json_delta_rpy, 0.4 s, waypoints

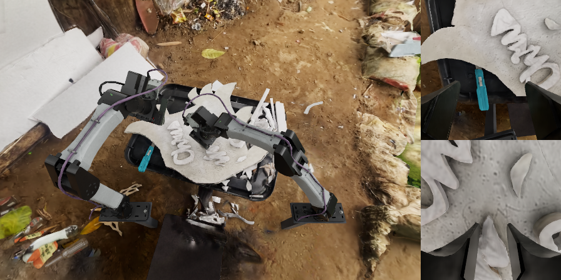R 298 72 61, 24 44 -87, 85 -52 -3, 36. L 334 272 218, 49 -17 -86, -35 -94 -1, 85. Camera -150 19 961, 46 3 -89, 1 -100 -2

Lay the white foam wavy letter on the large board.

{"right": {"position": {"x": -15.7, "y": -37.2, "z": 66.0}, "rotation": {"roll": -0.5, "pitch": -0.5, "yaw": -0.6}, "grip": 0.54}, "left": {"position": {"x": 0.0, "y": 0.0, "z": 0.1}, "rotation": {"roll": 0.0, "pitch": -0.1, "yaw": 0.0}, "grip": 0.99}}
